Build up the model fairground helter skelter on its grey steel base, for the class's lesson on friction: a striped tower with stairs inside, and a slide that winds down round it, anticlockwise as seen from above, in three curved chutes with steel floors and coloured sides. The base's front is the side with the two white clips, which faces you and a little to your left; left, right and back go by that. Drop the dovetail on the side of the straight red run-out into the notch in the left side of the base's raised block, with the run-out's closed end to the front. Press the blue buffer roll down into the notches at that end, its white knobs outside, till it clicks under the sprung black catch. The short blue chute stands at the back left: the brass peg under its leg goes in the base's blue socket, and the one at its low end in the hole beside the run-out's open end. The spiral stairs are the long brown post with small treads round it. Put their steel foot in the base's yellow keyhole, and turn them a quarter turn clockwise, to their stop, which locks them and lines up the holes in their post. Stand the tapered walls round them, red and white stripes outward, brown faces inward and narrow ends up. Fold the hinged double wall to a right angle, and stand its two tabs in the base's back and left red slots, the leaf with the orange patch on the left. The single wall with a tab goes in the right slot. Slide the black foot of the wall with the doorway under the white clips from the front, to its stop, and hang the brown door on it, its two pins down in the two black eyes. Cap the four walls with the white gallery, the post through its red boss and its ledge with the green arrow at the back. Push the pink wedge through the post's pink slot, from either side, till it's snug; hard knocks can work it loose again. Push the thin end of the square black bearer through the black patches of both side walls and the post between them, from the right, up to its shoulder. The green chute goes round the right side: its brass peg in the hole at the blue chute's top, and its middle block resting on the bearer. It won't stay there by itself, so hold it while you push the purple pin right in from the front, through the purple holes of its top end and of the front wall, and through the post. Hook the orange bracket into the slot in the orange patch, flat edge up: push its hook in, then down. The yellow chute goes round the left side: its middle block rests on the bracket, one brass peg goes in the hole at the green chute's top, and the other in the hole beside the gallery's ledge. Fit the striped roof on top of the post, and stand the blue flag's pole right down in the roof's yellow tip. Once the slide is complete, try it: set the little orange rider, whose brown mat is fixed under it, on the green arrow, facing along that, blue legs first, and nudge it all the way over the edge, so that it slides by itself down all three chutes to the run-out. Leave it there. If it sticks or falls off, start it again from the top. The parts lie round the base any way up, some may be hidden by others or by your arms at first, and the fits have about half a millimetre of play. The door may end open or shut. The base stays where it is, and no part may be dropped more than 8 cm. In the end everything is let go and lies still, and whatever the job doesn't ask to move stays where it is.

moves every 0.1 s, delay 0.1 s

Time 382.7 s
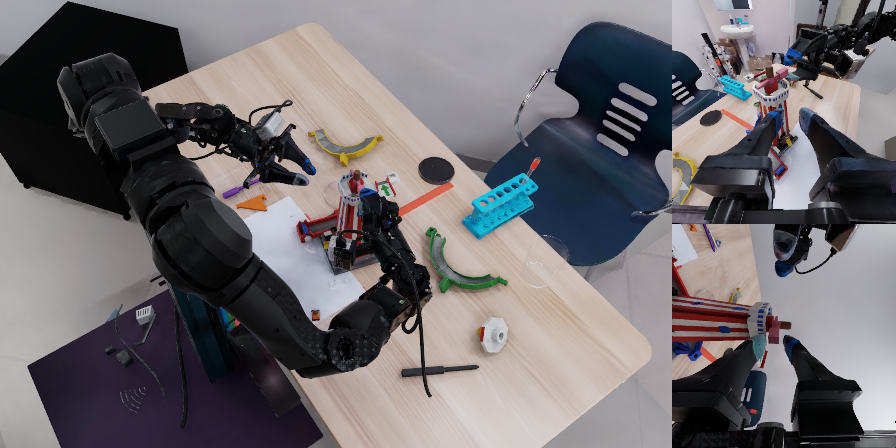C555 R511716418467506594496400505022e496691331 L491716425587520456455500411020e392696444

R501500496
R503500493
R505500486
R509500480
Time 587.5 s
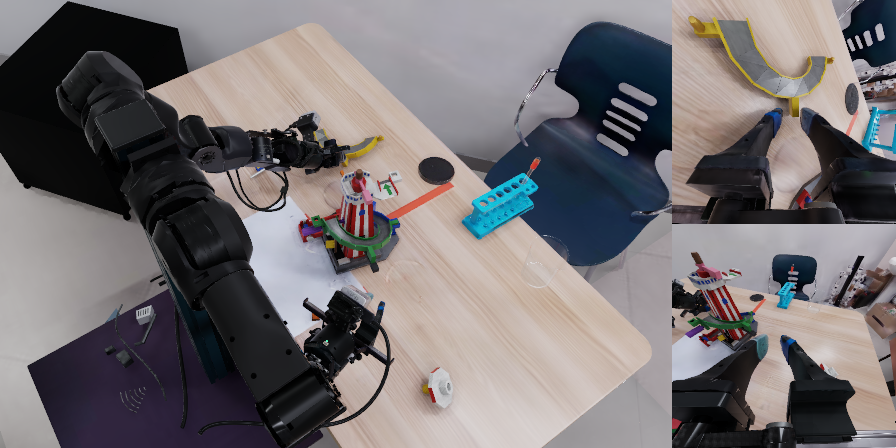C555 R517723370559526576579500439015e489662304 L503769484557566549581444481023e439700434

L505501499
L505499498499500500478
L504499498499500500478
L502501497499500500490
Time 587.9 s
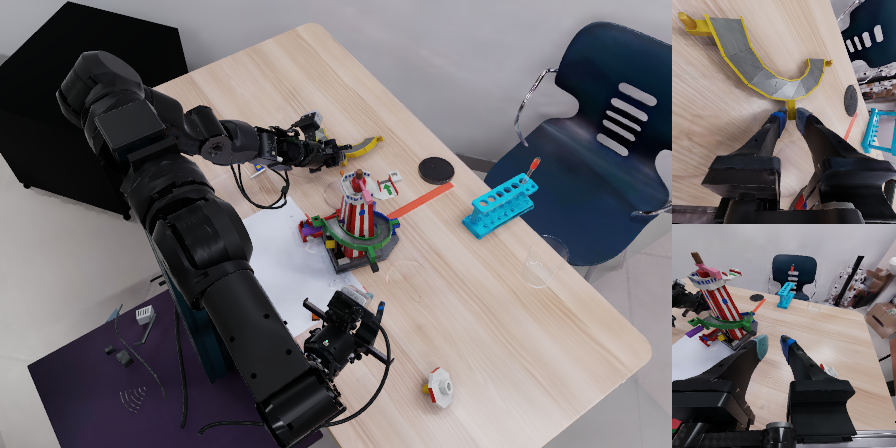C555 R517723370559526576579500439015e489662304 L504769484557566549581444482011e443697436

L501501497499500500491
L501501497499500500491
L501501497500501500491
L498500496
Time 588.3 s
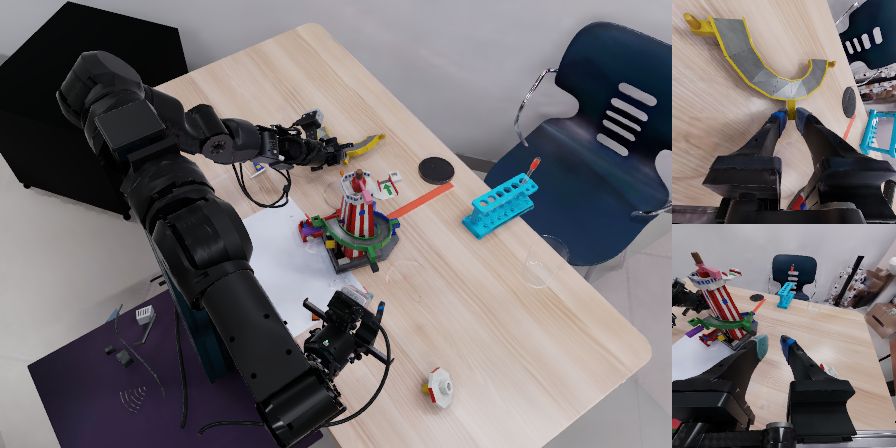C555 R517723370559526576579500439015e489662304 L505768485557565550581444482010e443697436

L497497496
L494492497
L490491497
L487485498
